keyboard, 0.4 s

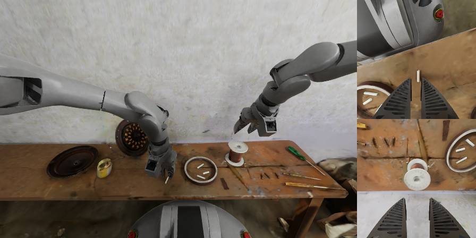R 296 399 559, -1 86 50, -100 0 -2, 58. L -61 554 437, 6 98 17, -95 0 31, 24. Base. Camera 595, -1 51 86, 100 2 0

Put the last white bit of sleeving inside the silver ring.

R> z3 L> a1 f8 w2 z2
